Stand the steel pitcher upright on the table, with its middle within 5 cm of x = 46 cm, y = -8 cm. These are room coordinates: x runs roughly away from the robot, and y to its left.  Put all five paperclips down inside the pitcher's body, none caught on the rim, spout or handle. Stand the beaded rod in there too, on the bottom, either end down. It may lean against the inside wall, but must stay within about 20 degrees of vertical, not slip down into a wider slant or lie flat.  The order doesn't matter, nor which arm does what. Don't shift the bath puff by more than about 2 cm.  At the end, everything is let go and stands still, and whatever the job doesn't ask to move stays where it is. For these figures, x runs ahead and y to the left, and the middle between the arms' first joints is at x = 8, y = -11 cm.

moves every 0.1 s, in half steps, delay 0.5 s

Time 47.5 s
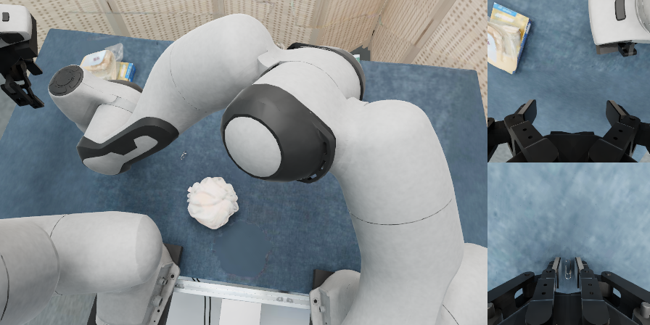C569 R418703334500600499590500544019e514582298 L381653353500600500527500404085e427535258

hold
R500502500500500500482
R500502500500500500482
R500502500500500500484
R498504498500500500493
R520478502500506500493
R543450507500512500493
R555450510500512500493
R547472507500510500493
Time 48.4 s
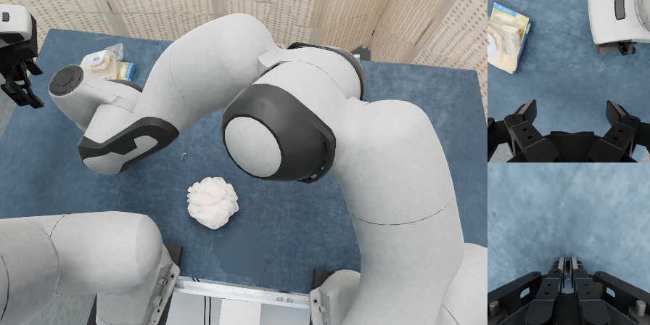C569 R418703335501600499590500544007e515581298 L381653353500600500527500404085e427535258

R532502498498508502493
R524500501500508502493
R525488505500506500493
R519490504500504500493
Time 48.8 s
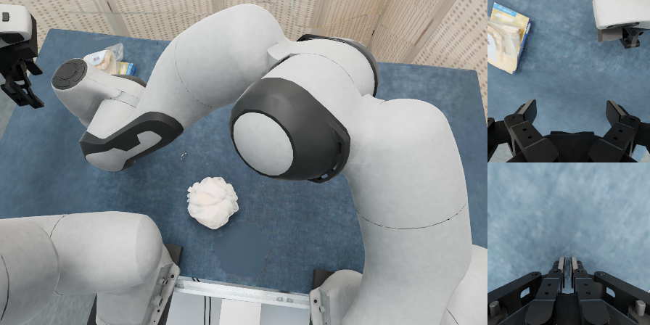C569 R425696337501600500592499539007e518576297 L381653353500600500527500404085e427535258

R514496498500504500493
R514496500
R516492502500504500493
R515494504500506500493
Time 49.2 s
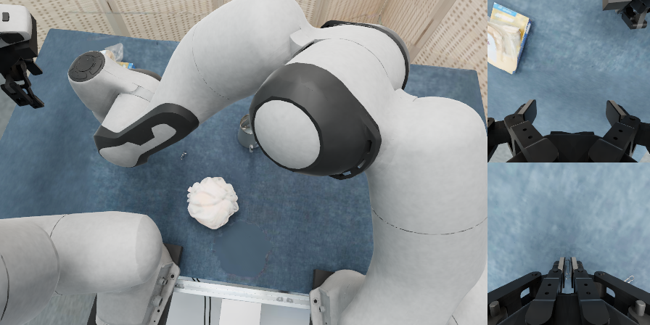C569 R431696337500600499594500534007e522571297 L381653353500600500527500404085e427535258

R510496503
R504498500
hold
hold
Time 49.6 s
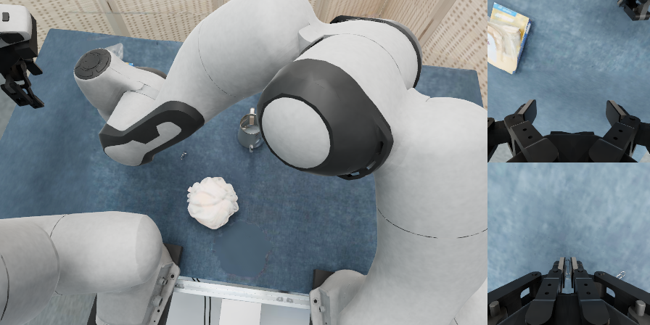C569 R433695337500600499595500532007e524569296 L381653353500600500527500404085e427535258

hold
R527492505500506500493
R555486510500514500493
R576482513502518500493
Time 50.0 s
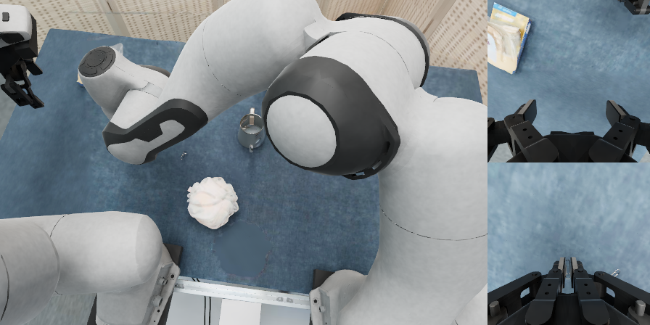C569 R435695338500600499595500530007e525568296 L381653353500600500527500404085e427535258

R574482512502518500493
R561486507500516500493
R563486509500516502493
R568486512500516502493
R567486508500516500493
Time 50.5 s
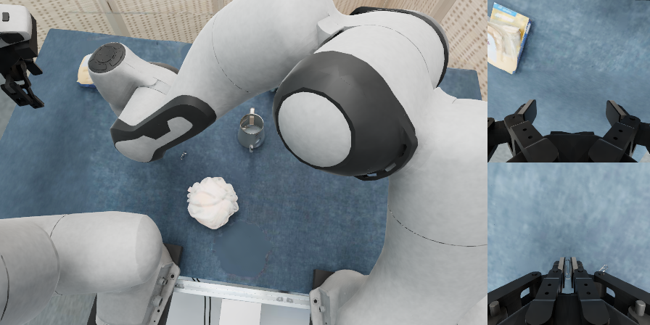C569 R442693339501600499597500523007e528565295 L381653353500600500527500404085e427535258

R563484509500516500493
R564482511500516500493
R566484511500516500493
R566484511500516502493
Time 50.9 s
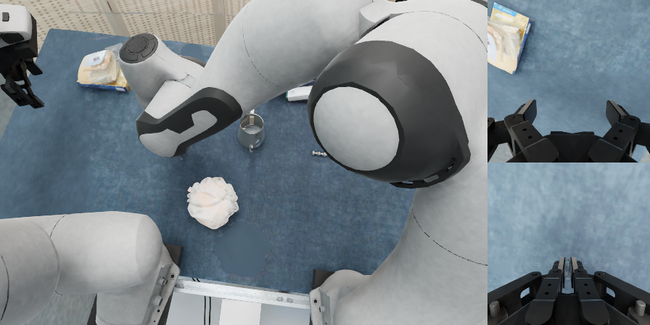C569 R456690342500600500599500511007e535558291 L381653353500600500527500404085e427535258

R563484509500516502493
R565484509500516500493
R565484509500516500493
R561484509500516502493
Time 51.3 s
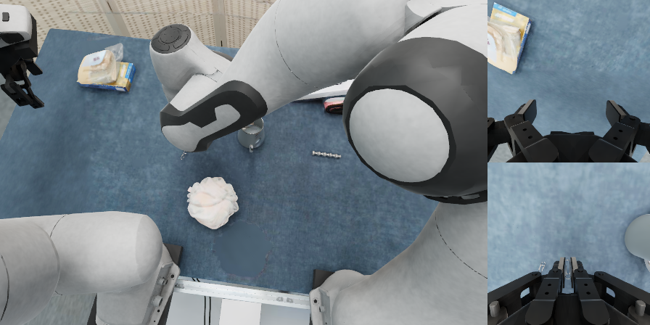C569 R470687344501600500600499498007e541552286 L381653353500600500527500404085e427535258

R561486509500514502493
R537492506500508500493
R527494503500506500493
R525494503500506500493
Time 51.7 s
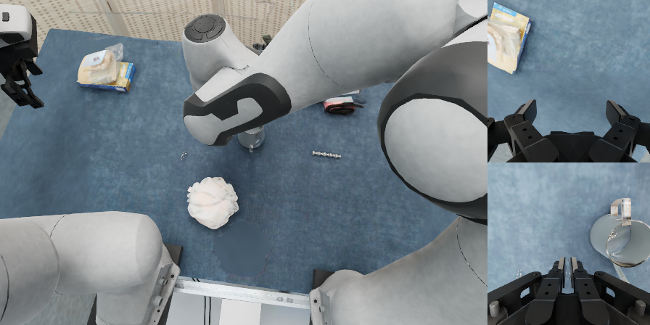C569 R484683346500600500599500485007e546547280 L381653353500600500527500404085e427535258

R533492506500508500493
R527492505
R516496502500504500493
R514496502
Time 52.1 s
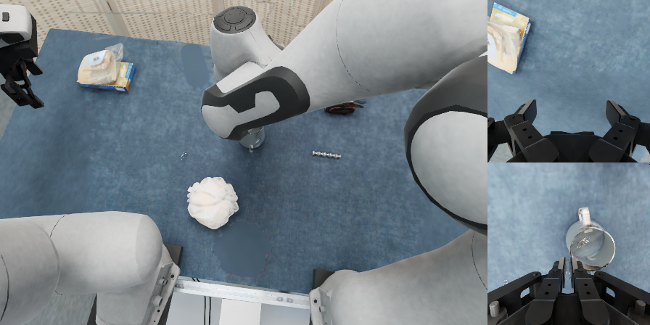C569 R494681348500600500597500476007e549544276 L381653353500600500527500404085e427535258

R515496504500504500493
R514496502
R516496502500502500493
R512496501500502500493
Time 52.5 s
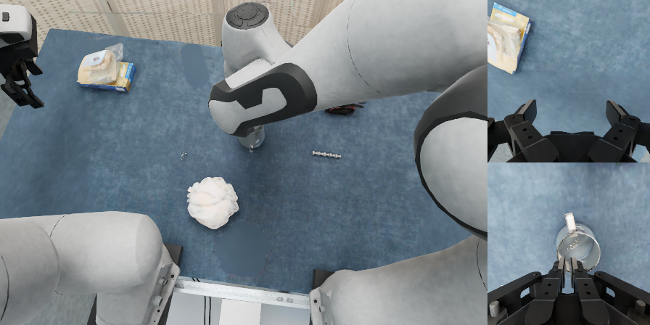C569 R499680349500600500596500472007e550543274 L381653353500600500527500404085e427535258

R506498501
hold
hold
hold
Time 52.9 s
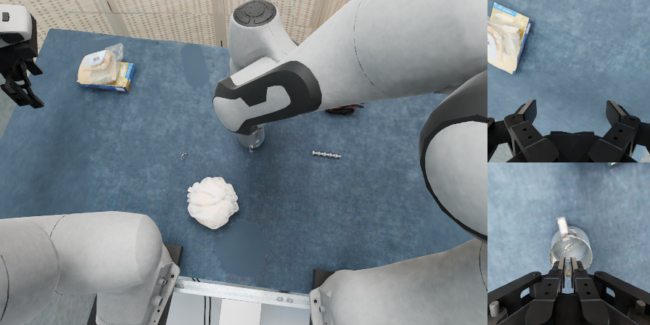C569 R503679350500600500595500469007e551543273 L381653353500600500527500404085e427535258

R500518502
R500534502
R498548502
R496544502
R496530504
R498524504
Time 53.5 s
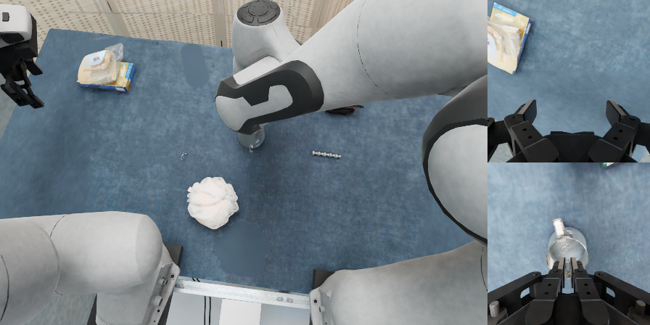C569 R503679350500600500595500468007e551543274 L381653353500600500527500404085e427535258

R500516502
R498512502
R498506502
R498504502
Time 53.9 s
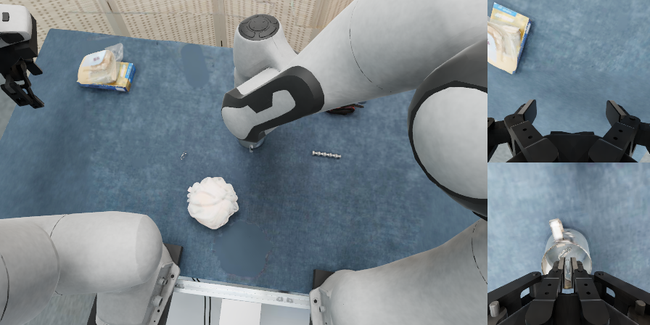C569 R503687350500600500595500469007e551546279 L381653353500600500527500404085e427535258

R498502500500502500514
R498500502500502500505
R498466500500500500505
R498432500
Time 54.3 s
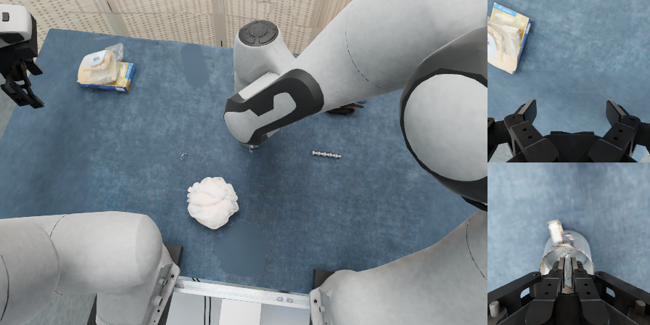C569 R503690350500600500595500469007e551547281 L381653353500600500527500404085e427535258

R477428493
R454452483498504498500
R433502478
R436520483498504500500
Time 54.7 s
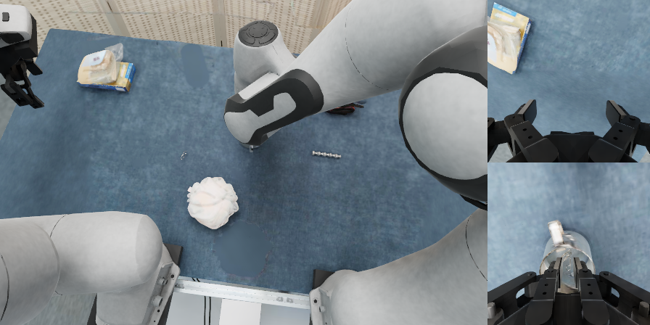C569 R503690350500600500595500468014e551547280 L381653353500600500527500404085e427535258

R438530485500504500500
R457520493
R455518493502504500518
R449520492502506500518
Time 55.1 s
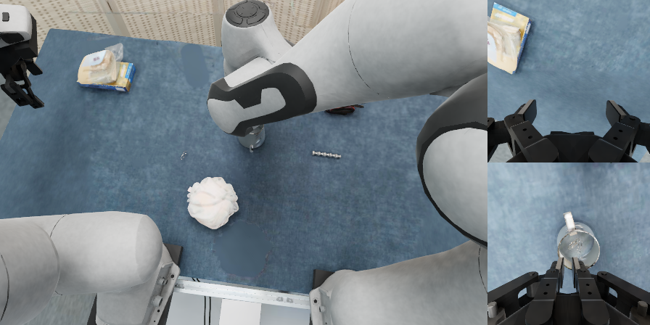C569 R497678348500600500594500467012e550543273 L381653353500600500527500404085e427535258

R432530484500504498516
R452522489500502498507
R459520495500504498500
R455526493
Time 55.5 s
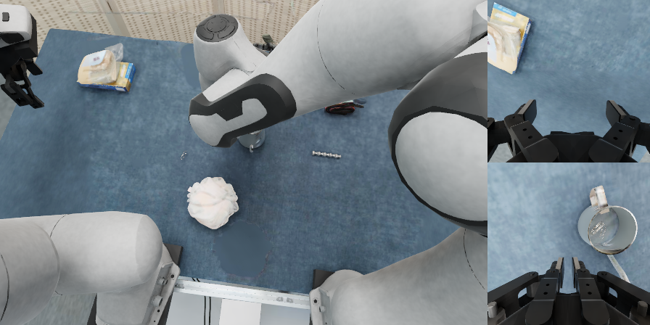C569 R485683345499600500593500464014e546547279 L381653353500600500527500404085e427535258

R436536483500504500500
R452526489
R474520499
R478522501502502498500
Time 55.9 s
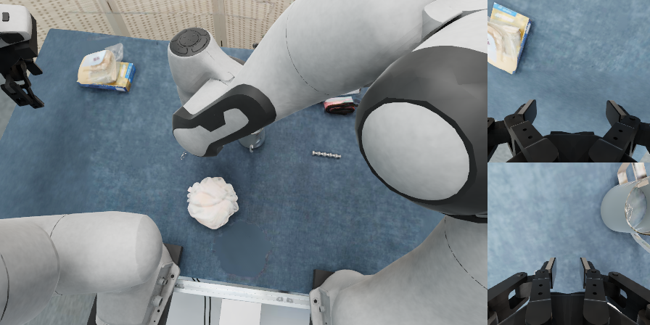C569 R474687342500600500592500461030e541551284 L381653353500600500527500404085e427535258

R471528495
R473524495502502500500
R484514500
R488512499500502500500
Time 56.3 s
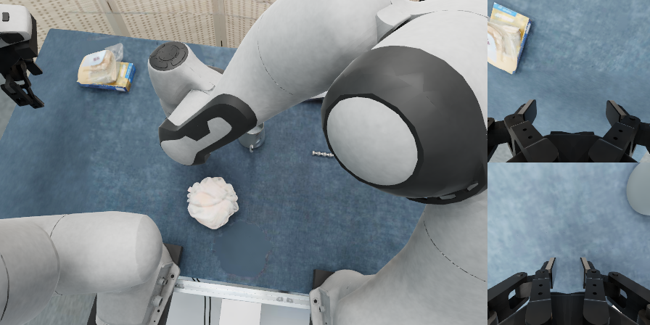C569 R465693339499600499592500460030e536555288 L381653353500600500527500404085e427535258

R488512497
R488512499
R490510499
R488510499502502498500
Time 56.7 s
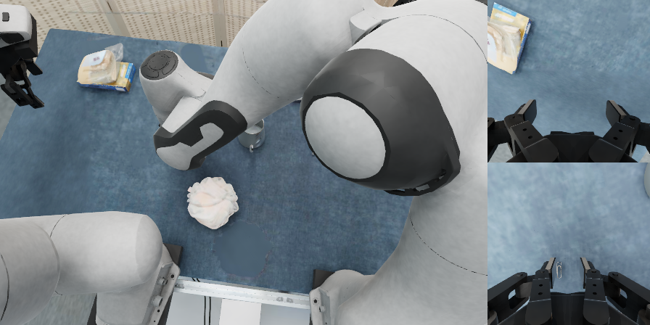C569 R460697338500600500591500459030e533558290 L381653353500600500527500404085e427535258

R490508501
R496506500
hold
hold
